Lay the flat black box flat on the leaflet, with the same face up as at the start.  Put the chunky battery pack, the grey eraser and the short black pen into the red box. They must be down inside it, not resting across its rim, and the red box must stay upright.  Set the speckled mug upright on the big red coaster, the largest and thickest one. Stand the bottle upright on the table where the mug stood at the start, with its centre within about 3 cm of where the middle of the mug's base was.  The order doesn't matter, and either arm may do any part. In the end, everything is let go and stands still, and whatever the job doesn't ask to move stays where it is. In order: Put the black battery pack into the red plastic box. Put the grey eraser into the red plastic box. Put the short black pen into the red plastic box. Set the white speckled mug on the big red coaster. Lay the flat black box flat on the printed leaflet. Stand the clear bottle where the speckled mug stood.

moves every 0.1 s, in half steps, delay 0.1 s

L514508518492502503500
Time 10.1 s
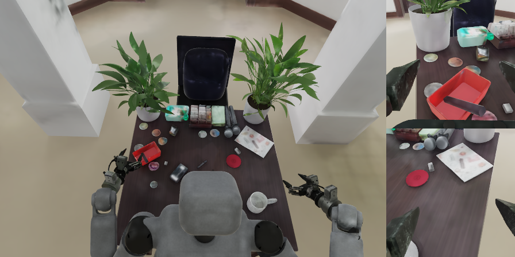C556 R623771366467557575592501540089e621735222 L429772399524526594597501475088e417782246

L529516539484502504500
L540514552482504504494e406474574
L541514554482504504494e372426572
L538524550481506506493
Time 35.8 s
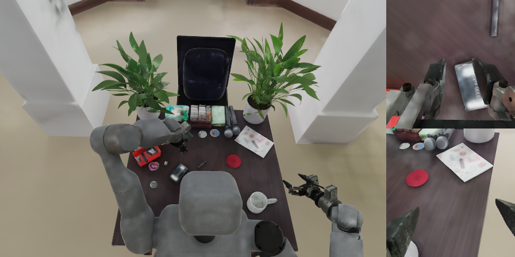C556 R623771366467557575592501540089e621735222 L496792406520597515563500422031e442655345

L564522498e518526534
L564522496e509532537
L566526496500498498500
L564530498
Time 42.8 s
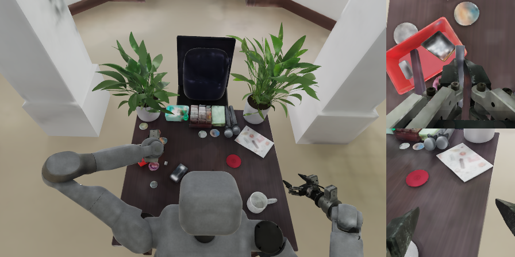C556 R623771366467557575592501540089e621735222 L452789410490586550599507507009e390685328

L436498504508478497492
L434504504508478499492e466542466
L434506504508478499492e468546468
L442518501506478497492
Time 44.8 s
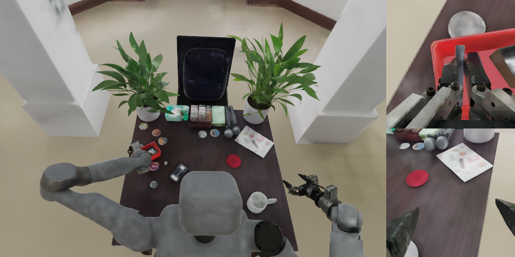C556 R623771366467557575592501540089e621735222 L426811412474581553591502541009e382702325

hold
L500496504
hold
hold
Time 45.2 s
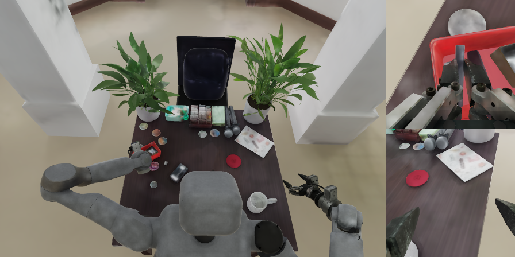C556 R623771366467557575592501540089e621735222 L426811412474581553591502541009e382703326

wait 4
R490506497498492496490 L500500500500500500514
R479512494493486493490 L500500500500500500511
R475514493491482491492e526444513 L500500500500500500509
R483510494493488495500e519444508
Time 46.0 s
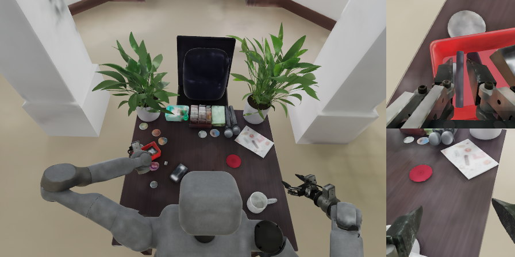C556 R620772365463560571588499547079e623732223 L426811412474581553591502541019e382703325

R485514492493490493489 L500488498
R485512494493488493489 L500476498502502500500
R475510495493484493491 L504466502504506500500
R477512495493484493500e520456518 L504466500502506500500
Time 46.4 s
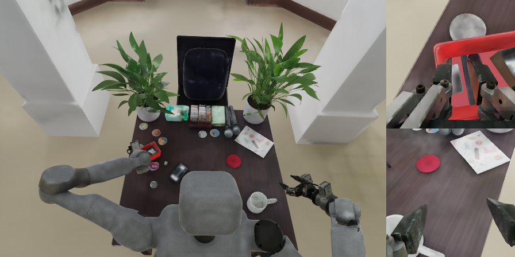C556 R616775364460566564584497555069e627724225 L425808412475580554592502539019e381703323

R483508496495490495500e514456512 L504478498
R487512493493490495489 L503478496504506500500
R485510494495488493489 L503474494504512500500
R483510496495488493492 L505472491504514500500
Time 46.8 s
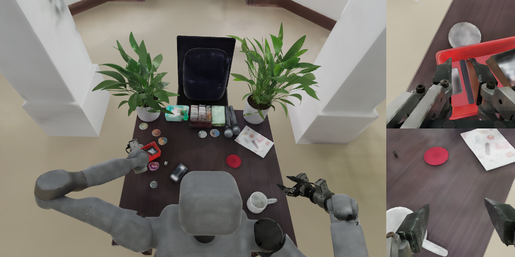C556 R614777363458569559579496561060e630719228 L425803411477579557594502535019e379705316

R481510496493488495500 L503468494506514499500e479528444
R479510494493488495500 L505470491506514499500e481532442
R485508496495490495500 L505476495504510498500
R485508496495490495488 L507476495504510498500
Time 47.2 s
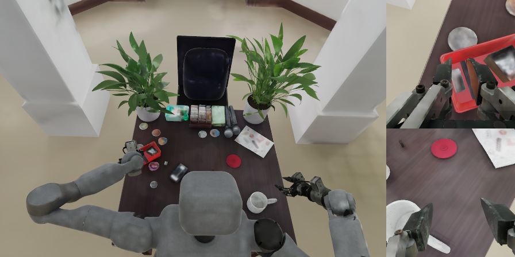C556 R610779362457573553574495567058e633717231 L425798410482577561596501527019e375710305

R483510496495488495488 L503470494506512499500
R479510494495488495491 L505470489506514499500
R479510494495488495500 L505470487506514499500
R481510494493488495500 L505470487506512499500
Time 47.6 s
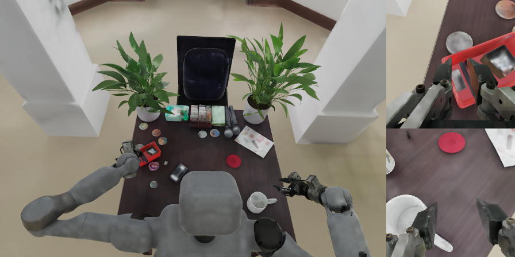C556 R607781361456576547569494572047e635716234 L424793408487575565598501518019e373716296

R485508496496490497500e514510516 L505476493504510500500
R485508496495490495489e512512517 L505476493504510500500
R484508498495490495489 L503472490506512499500
R479508496495486495492 L505470487506514497500
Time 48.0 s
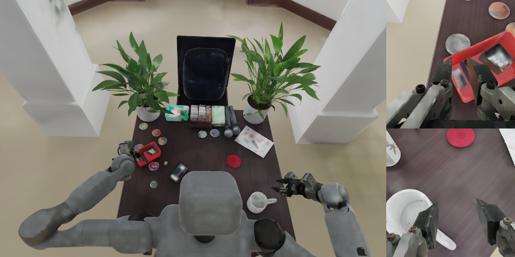C556 R605783360456580541563495577039e637716237 L423788406492573567599501511019e373724286

R481510494495486495500 L505470487506514499500
R481512494493488495500 L503468488506512499500
R483508496496490497500 L505476489506510499500
R481510496495488495500e515510524 L501482488504506500500e506504467
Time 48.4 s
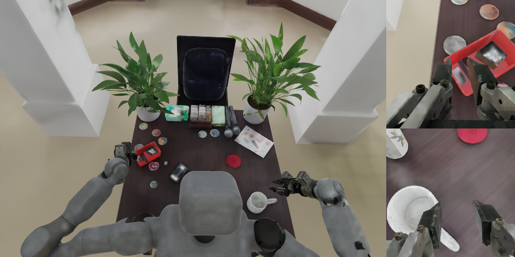C556 R602785359456583535557496582037e640716242 L423783404498571570600501503019e375732276

R479516492493484491500e520510532 L502488480502506500500e506496465
R471516495491482491500 L499490476502506500500
R475512495493484493500 L499494478
R479512494495486495500 L503496490
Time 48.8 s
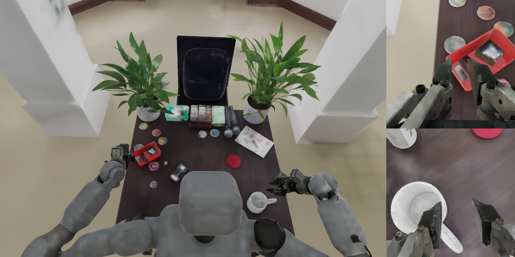C556 R598788358458587526548497588037e644716248 L422781400500570571600500500019e376733270

R481514494493486495500 L506498497
R481514494493486495500 L506500499e496476500
R483512496495488495500 L506500499e496472500
R485512496495490495500e511512527 L506502497
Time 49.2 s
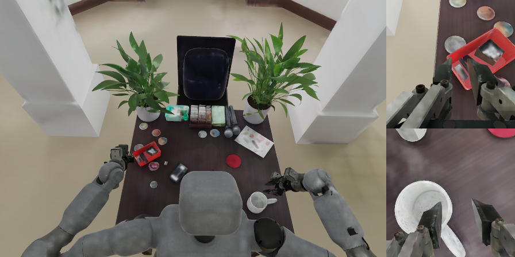C556 R595790357459589519540498592037e647716253 L422781400500570571600501500019e376732268

R487508495496490497500e511514523 L508500499
R488506497498494498500 L506498499
R492508499
R492510499 Le498476500
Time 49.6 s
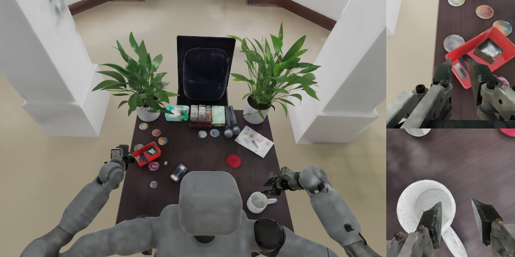C556 R593792356461591516536499593037e648717256 L422781399500570571600501499019e376730269

R492512497 Le498474500
R492512497
R492510497
R494510497
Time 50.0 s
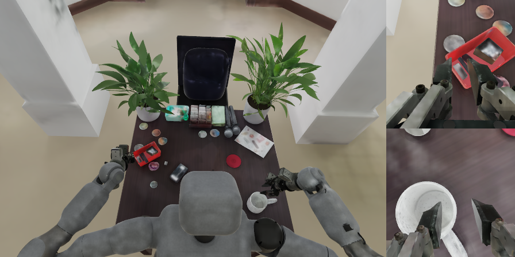C556 R592794356461591516536499593037e648717257 L422781399500570571600500499019e376728269

R493510495
R491510495
R492510497 Le498480500
R492510497 Le498478500
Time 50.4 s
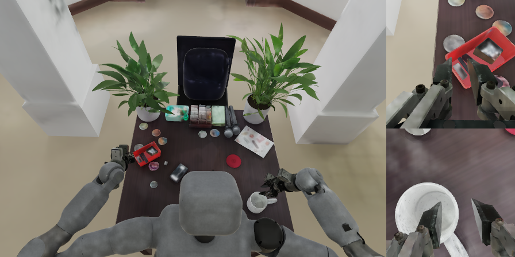C556 R591795356461591516536499593037e648717257 L423781399500570572600500499019e376727269

R492510497498498500500
R493510495e503510506
R496506497e500510502
hold
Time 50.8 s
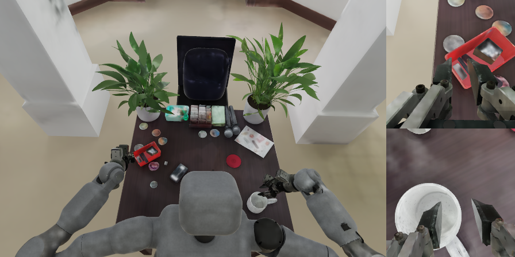C556 R590797356461591515536500593037e649718258 L423781399500570571600500499019e376725269

hold
hold
hold
hold
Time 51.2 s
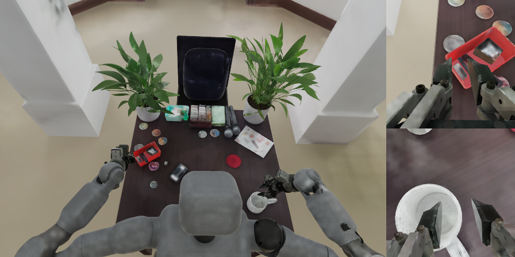C556 R590797356461591515536500593037e649718258 L423781399500570571600500499019e376725269

hold
R500510500
R502518500
R502522500
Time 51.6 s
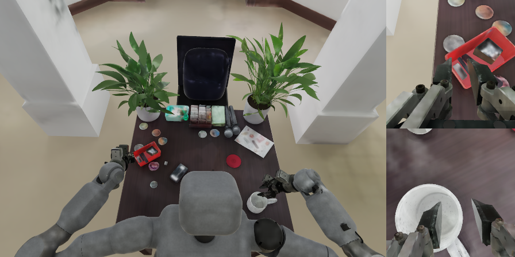C556 R590798355460591515535500594037e649718258 L423781399500570571600500499019e376725269

R502520502
R502512502
R502512502
R502514502
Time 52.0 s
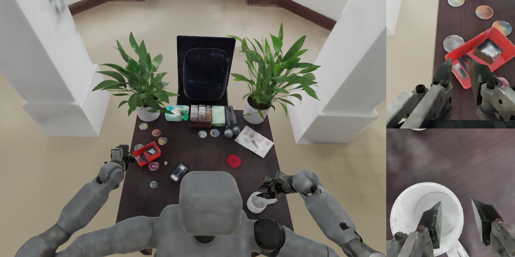C556 R590801356460591515535500594037e649718259 L423781399500570571600500499019e376725269

R502516500
R502514500
R502514500
R502512502
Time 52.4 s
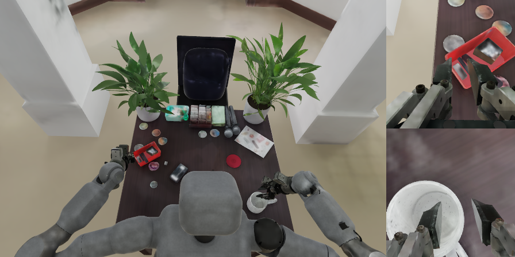C556 R589804355460591515535500594037e649718259 L423781399500570571600500499019e376725269

R502512502
R502512502e500510502
R502512500e500510502
R502510502
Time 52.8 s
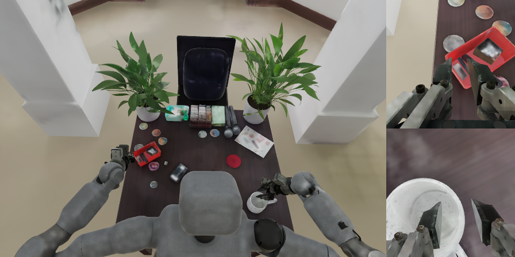C556 R589806355460591515535500594037e649718259 L423781399500570571600500499019e376725269

R504510503
R502512504
R502512502
R502512500
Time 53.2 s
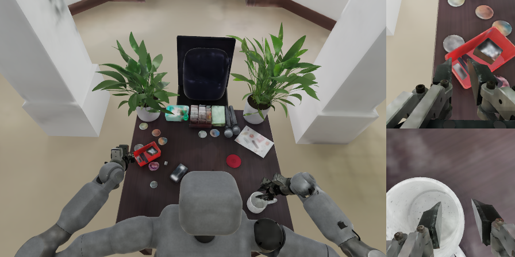C556 R590807356460591515535500594037e649719260 L423781399500570571600500499019e376725269

R502506500500500498463
R502502500500500498463
R500500502500500500473
R500500502500500500492
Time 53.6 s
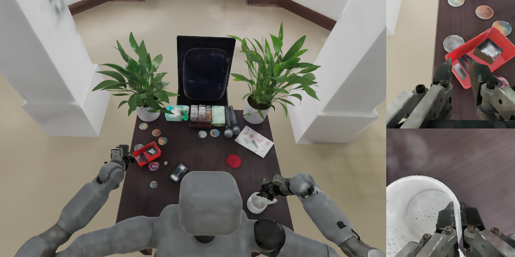C556 R590808355461591515535500593008e649719260 L423781399500570571600500499019e376725269

R500500502500500500494
R500500502500500500494
R499474508500500500494
R498448514
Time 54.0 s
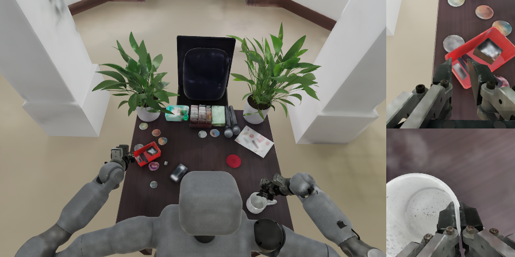C556 R590807355461591514536501593007e650719262 L423781399500570571600500499019e376725269

R488444538
R480454555
R482470549
R489482540
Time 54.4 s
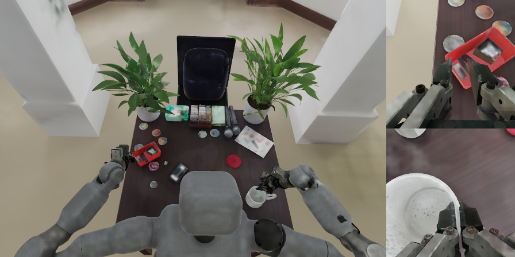C556 R587799363461591514535501593007e651720267 L423781399500570571600500499019e376725269

R492488531
R492488531
R491490527
R491492529
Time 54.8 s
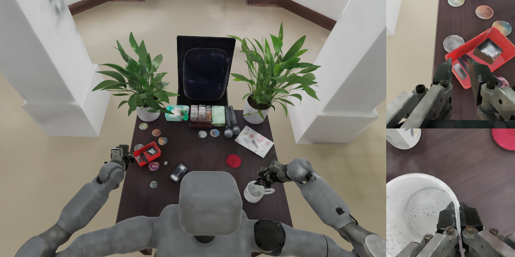C556 R585798368461591514535501594007e653720275 L423781399500570571600500499019e376725269

R492492531
R492490533
R490490531
R491492527
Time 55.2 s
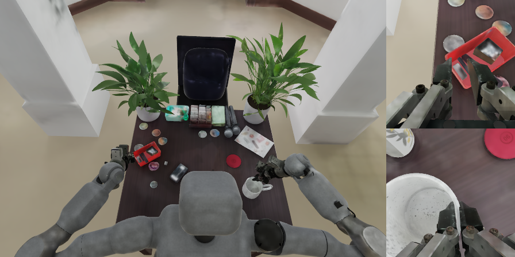C556 R583797372461591514535501594007e654720280 L423781399500570571600500499019e376725269

R491492527
R492492531
R490492533
R490494533
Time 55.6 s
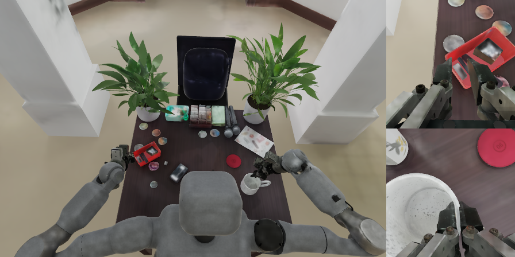C556 R581796378461591514535501594007e654720287 L423781399500570571600500499019e376725269

R491494527
R493494529
R492494531
R490494533
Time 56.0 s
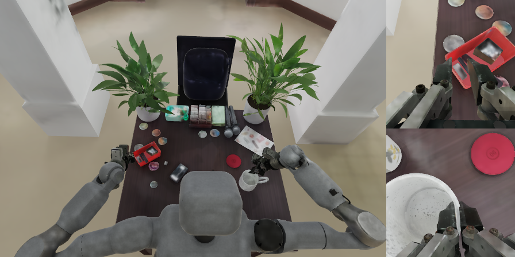C556 R580796383461591514535501594007e654719293 L423781399500570571600500499019e376725269

R490494531
R493496527
R493496529
R491496529
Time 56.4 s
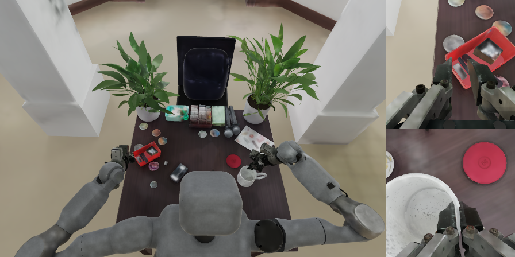C556 R578796388461591514535501594007e653718299 L423781399500570571600500499019e376725269

R490496531
R490496531
R493498527e495500525
R493498527e495502523
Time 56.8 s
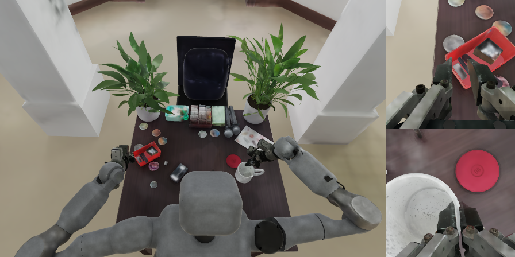C556 R575796393461591514535500594007e652716305 L423781399500570571600500499019e376725269

R491498529
R490498531
R492500531
R493500525
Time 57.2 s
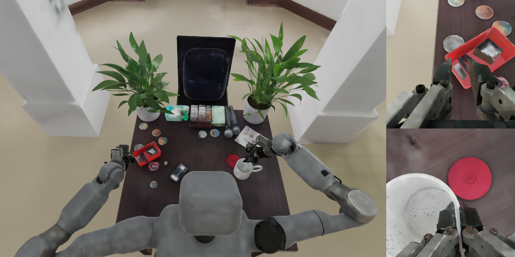C556 R574796399461591514535501594007e651715311 L423781399500570571600500499019e376725269

R491500525
R489500529
R490498531
R490498531
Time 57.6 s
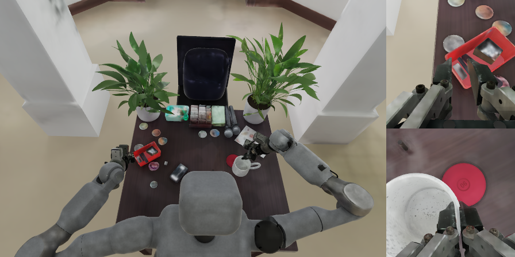C556 R572797403461591514535501594007e650714316 L423781399500570571600500499019e376725269

R491498527
R491500527e489478526
R489500529e487474528
R494500533
